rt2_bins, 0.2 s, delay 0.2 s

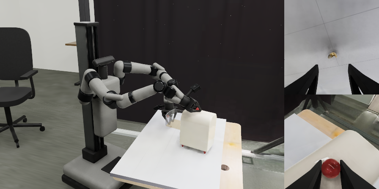R 712 7 227, 50 67 -55, 80 -60 0, 27. L 490 121 43, 15 0 -99, 0 100 0, 43. Base. Camera 1170 -1187 764, -53 77 -34, 82 57 0

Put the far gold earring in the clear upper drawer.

0 128 128 128 128 128 128 195 128 128 124 128 128 128 130 128 128 128
